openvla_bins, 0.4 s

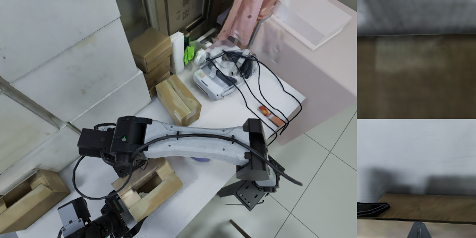R -140 131 580, -20 40 90, 79 -48 38, 0. L -142 286 633, 56 -12 82, -62 -72 33, 95. Camera 750, 0 -41 -91

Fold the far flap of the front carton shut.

122 128 151 123 127 129 0 128 128 128 128 128 128 229
